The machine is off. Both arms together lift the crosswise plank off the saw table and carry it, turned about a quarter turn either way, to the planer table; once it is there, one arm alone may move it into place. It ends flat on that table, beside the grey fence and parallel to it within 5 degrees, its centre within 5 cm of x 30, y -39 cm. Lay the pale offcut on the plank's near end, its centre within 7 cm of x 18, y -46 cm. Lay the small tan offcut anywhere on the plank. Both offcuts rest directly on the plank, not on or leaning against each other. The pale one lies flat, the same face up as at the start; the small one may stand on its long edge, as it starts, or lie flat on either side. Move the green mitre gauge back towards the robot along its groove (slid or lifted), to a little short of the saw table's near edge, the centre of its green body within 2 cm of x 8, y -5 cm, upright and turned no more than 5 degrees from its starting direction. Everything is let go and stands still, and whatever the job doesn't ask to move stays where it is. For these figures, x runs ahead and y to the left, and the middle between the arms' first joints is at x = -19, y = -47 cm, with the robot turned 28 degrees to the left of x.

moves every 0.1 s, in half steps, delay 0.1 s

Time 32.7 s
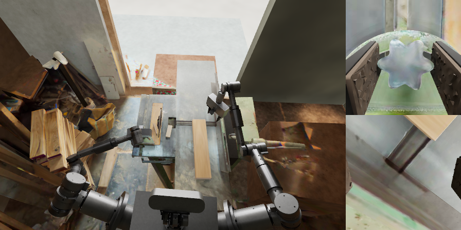C558 R571784425500600500439500579078e595737343 L447809401502594534600499498038e366753335

L499500484
L499500484
L499500486
L499500486
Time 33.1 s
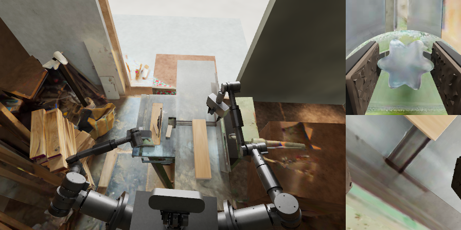C558 R571784425500600500439500579078e595737343 L447809398502594534600499498038e365754334

L497500488
L497500490
L499500490
L499500492
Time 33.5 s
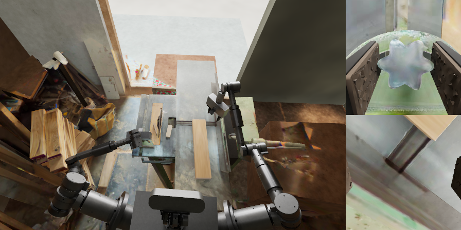C558 R571784425500600500439500579078e595737343 L447809396502594534600499498038e364754333

L499502492
L499500492
L498500494
L498500494
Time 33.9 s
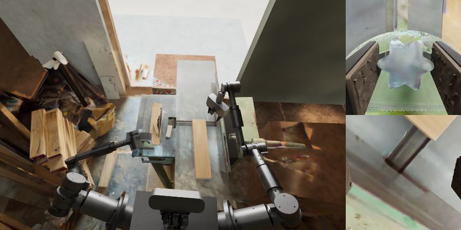C558 R571784425500600500439500579078e595737343 L447809394502594534600499499038e364754332

L500500494
L500500494
L500500494
L500500494
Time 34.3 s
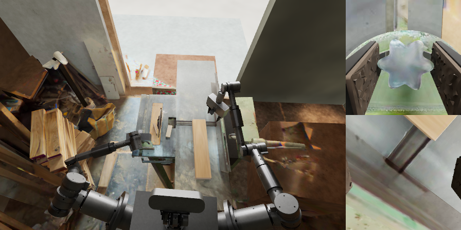C558 R571784425500600500439500579078e595737343 L447809393501594534600499499038e364755332

L498500494
L498500494
L500500494
L500500494
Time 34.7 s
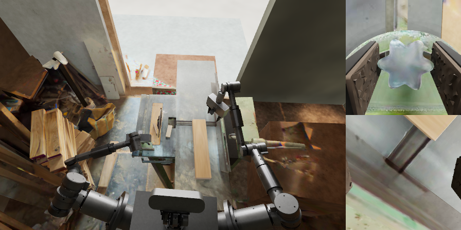C558 R571784425500600500439500579078e595737343 L446809392502594534600499498038e363755331

hold
hold
hold
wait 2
L500502500500500500515
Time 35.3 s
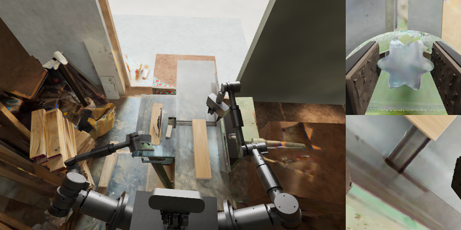C558 R571784425500600500439500579078e595737343 L446809391501594534600499498038e363755331

L500500500500500500515
L500500500500500500505
hold
hold
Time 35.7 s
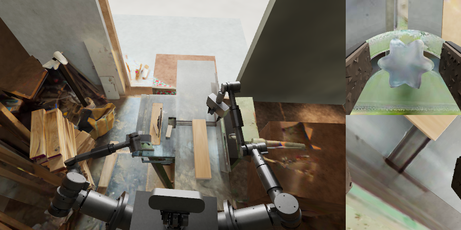C558 R571784425500600500439500579078e595737343 L446809391501594534600499498052e363755331

hold
L500486500
L500474500
L501452510
L502432520
L503456516
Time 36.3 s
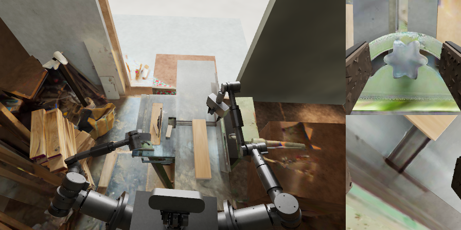C558 R571784425500600500439500579078e595737343 L446802391501594533600499498052e364754333

L500488506
hold
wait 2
L508502503e506500504
L530508518498502500500e527500516
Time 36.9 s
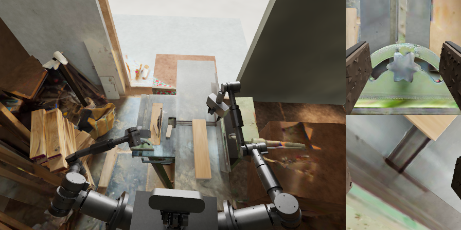C558 R571784425500600500439500579078e595737343 L447798393501594534600499498052e366752336

L559512533496506498500e553498532
L586512545496508498500e574494544
L604510552496510498500e592488551
L616504551494512498500e604480552
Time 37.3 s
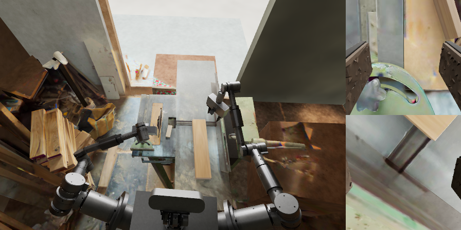C558 R571784425500600500439500579078e595737343 L459801401503595531600499494052e377751343

L622500544494512500500e612472549
L621494538496512500500e612466541
L611490531498510500500e603464532
L594488523498508500500e588466523
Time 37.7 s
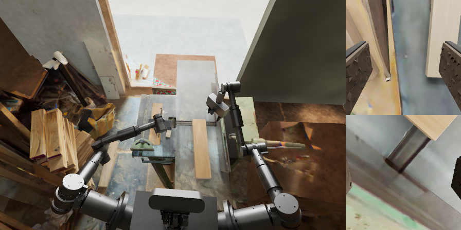C558 R571784425500600500439500579078e595737343 L484802410505596527599499486052e399746352

L571490514498508500500e567472515
L543492507e541482509
L518496503e516492503
L504498502
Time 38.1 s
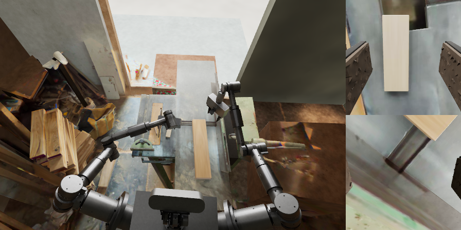C558 R571784425500600500439500579078e595737343 L497800413506597525598499482053e411741355

hold
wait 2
L498512500
L494524498
L492528499
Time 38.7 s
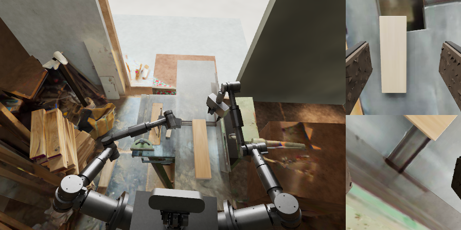C558 R571784425500600500439500579078e595737343 L497802413506597525598499481053e411741355

L492528499
L492526499
L494516498
L496518500
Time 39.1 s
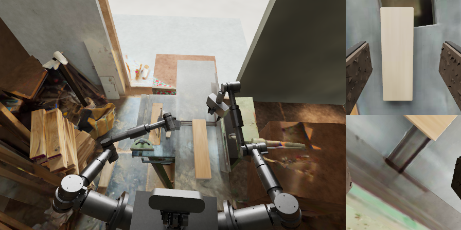C558 R571784425500600500439500579078e595737343 L495807413506597525598499482053e410743354

L498526500
L496528498
L496528498
L496528500
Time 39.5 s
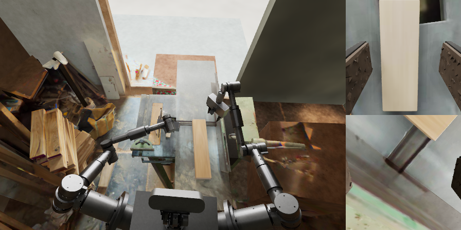C558 R571784425500600500439500579078e595737343 L495812413506597525598499482053e410745353

L498520500
L500508498500500500495
L500500500500500500495
L500500500500500500492
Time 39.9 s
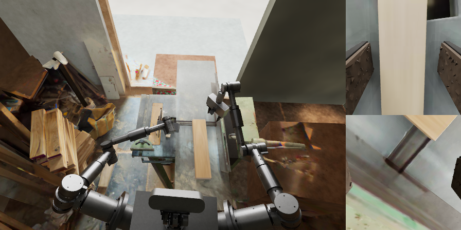C558 R571784425500600500439500579078e595737343 L494815413506597525598499482050e409746352

L500500500500500500492
L500500500500500500492
L500500500500500500492
L500500500500500500492
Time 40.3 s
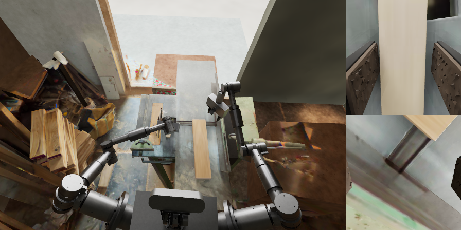C558 R571784425500600500439500579078e595737343 L494815413506597525598499482039e409746352

L500500500500500500492
L500500500500500500492
L500500500500500500492
L500500500500500500495
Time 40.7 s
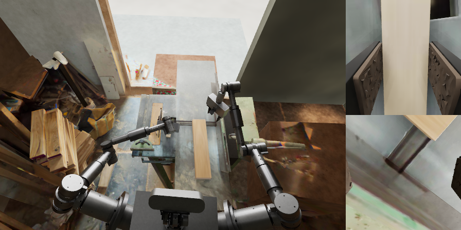C558 R571784425500600500439500579078e595737343 L494815413506597525598499482032e409746352

L500500500500500500495
L502488500500500500506
L502474500
L508446499
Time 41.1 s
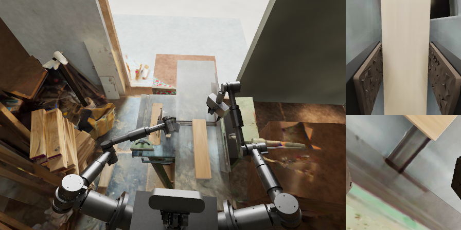C558 R571784425500600500439500579078e595737343 L494814413506597525598499481032e410745352

L512422501
L522414500
L528412500
L518448501
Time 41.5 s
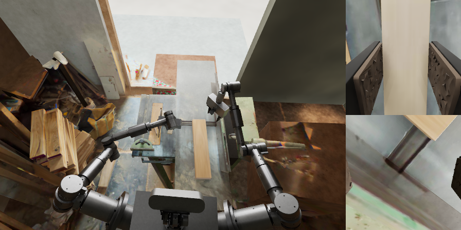C558 R571784425500600500439500579078e595737343 L498798412505597525598499481032e412740355

L506486502
hold
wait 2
L517500487e512496501
L566500451498502498500e540488499
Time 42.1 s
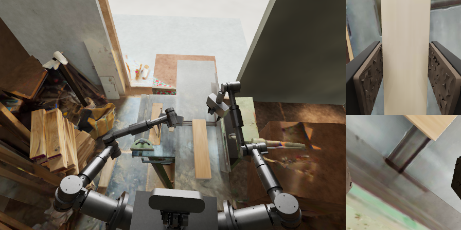C558 R571784425500600500439500579078e595737343 L500794412506597525598499481032e415737357

L619502404498504496500e572478496
L651504361498506496500e597468488
L655508331498506498500e613460479
L640514318500506500500e616456469
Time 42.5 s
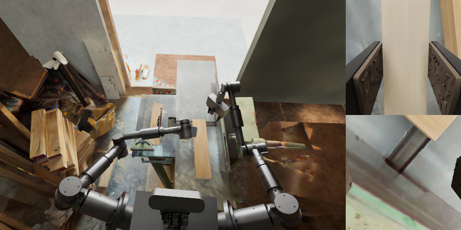C558 R571784425500600500439500579078e595737343 L525795389508597523598497480032e430732355

L612522324502504502500e609458461
L582524347504502504500e595462458
L551522382504502506500e571470462
L526514430e542482475
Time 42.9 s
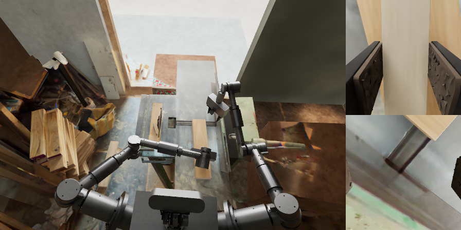C558 R571784425500600500439500579078e595737343 L546800353507597524598499479032e451725348

L510504473e515494491
hold
hold
hold
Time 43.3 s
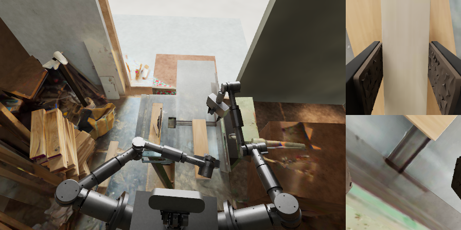C558 R571784425500600500439500579078e595737343 L549802346506597524598500478032e455723345

hold
L500508500
L500518502
L500522502
L500522500
L500512498500500500514
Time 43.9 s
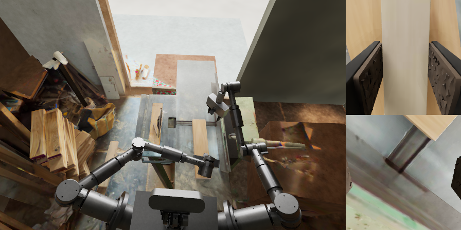C558 R571784425500600500439500579078e595737343 L549805348506597525598500479032e455724344

L500504498500500500514
L500500500500500500505e500490504
Le500490504
hold
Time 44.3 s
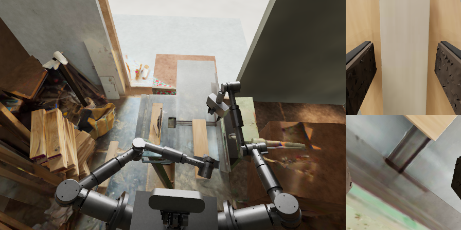C558 R571784425500600500439500579078e595737343 L549806347506597524598500478046e456724344

hold
L500482500
L500464500
L487434511500500500495
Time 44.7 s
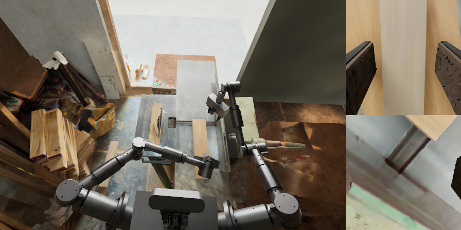C558 R571784425500600500439500579078e595737343 L549804347506597525598500478046e455722345

L472412522502500500495
L483446517502500500492
L496486506500500500493
hold
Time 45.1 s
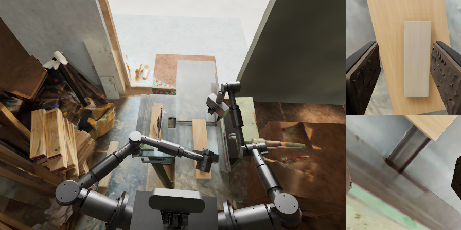C558 R571784425500600500439500579078e595737343 L545791351506597526598500479038e452717350

hold
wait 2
L489502519500496498500e487502509
L460504571498488498500e452506530
L414506633496476498500e410508551
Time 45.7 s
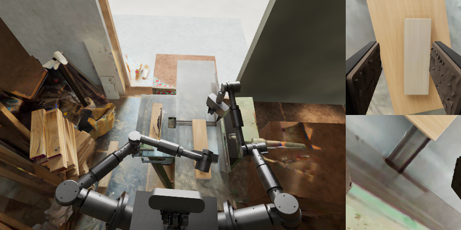C558 R571784425500600500439500579078e595737343 L544791353506597524598499480037e448718352

L364512680498466496500e369510563
L319518697498462498500e336512559
L283522694498460500500e323512544
L267524669500460502500e324506526
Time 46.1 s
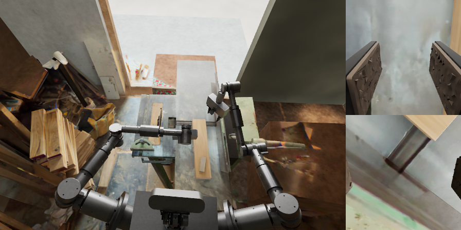C558 R571784425500600500439500579078e595737343 L512794391501597524600497505037e422719363

L276520634502464504500e342500509
L315512595502472506500e375496496
L384508552502484504500e425496494
L455504516e470498496
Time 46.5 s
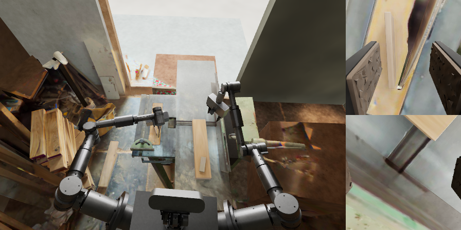C558 R571784425500600500439500579078e595737343 L470797417493597525596500528037e392720365

L490500503
hold
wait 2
L499508508
L497518514
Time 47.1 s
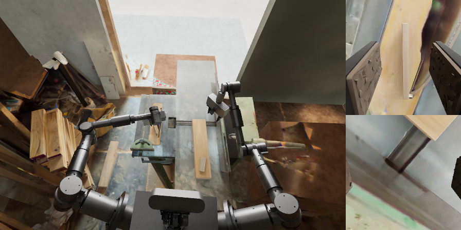C558 R571784425500600500439500579078e595737343 L467798418493597525596500529037e389720365

L495522516
L497522516
L497522516500498500500
L495520516
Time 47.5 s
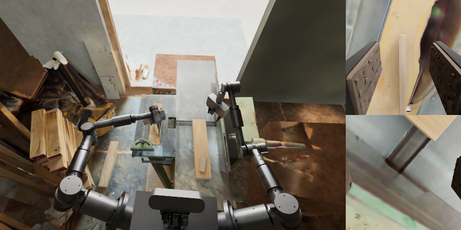C558 R571784425500600500439500579078e595737343 L466802422493597525596499530037e390721365

L497524508
L500526504
L500528502
L498528502
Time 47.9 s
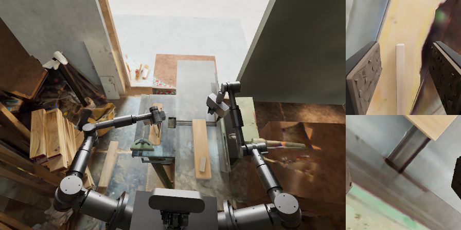C558 R571784425500600500439500579078e595737343 L466807424493597525595499530037e391723364

L498528502
L500526502
L500516500498500500495
L500504500498500500495
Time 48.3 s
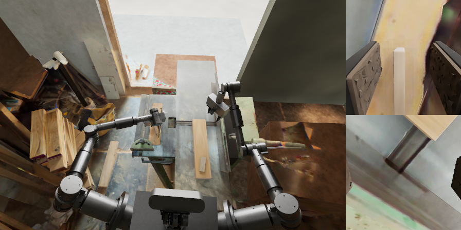C558 R571784425500600500439500579078e595737343 L466812425493597525595499530036e392725363

L500500500500500500492
L500500500500500500495
L500500500500500500492
L500500500500500500495
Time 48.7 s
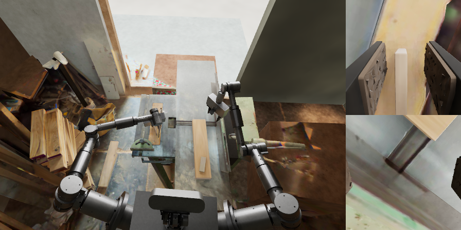C558 R571784425500600500439500579078e595737343 L465813425492597525595500530027e392725363

L500500500500500500492
L498500500500500500495
L500500500500500500492
L500500500500500500495
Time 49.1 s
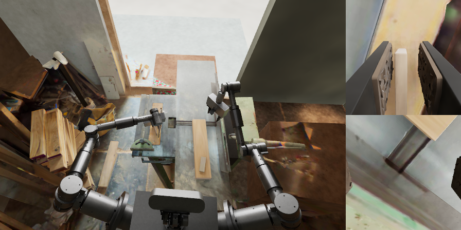C558 R571784425500600500439500579078e595737343 L465813425492597525595500530017e392725363

L500500500500500500494
L500500500500500500495
L500500500500500500495
L500500500500500500495
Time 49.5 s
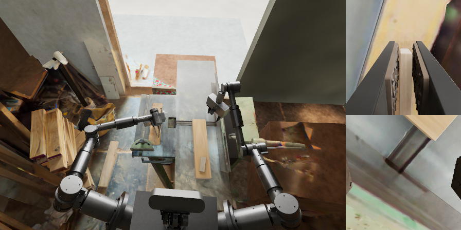C558 R571784425500600500439500579078e595737343 L465813425492597525595500530009e392725363

L500500500500500500495
L500500500500500500495
L500500500500500500495
L498486500500500500506
L498472500
L498446500
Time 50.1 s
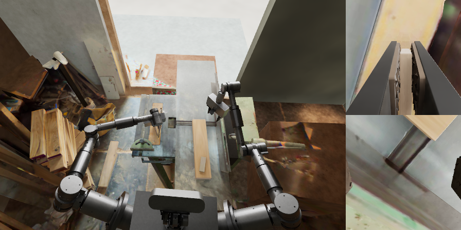C558 R571784425500600500439500579078e595737343 L466812424493597524596500530007e392724364

L496420500
L502408502
L506406504
L504446502
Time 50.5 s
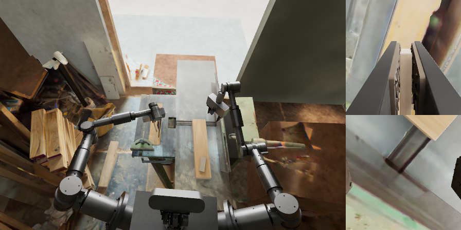C558 R571784425500600500439500579078e595737343 L466795424493597524596500530007e390718366

L502486502
hold
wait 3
L516504497e512500501
L557514489496508498500e546500504
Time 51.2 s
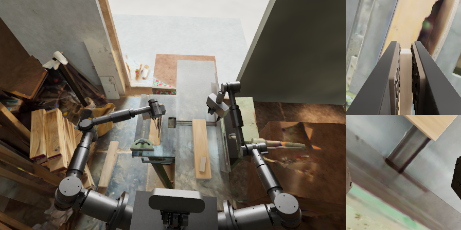C558 R571784425500600500439500579078e595737343 L466790425493597525595500530007e392715367

L611526477492518499500e591500505
L659530461492526499500e630496500
L688528447494532498500e655490487
L701524434496534498500e670486470
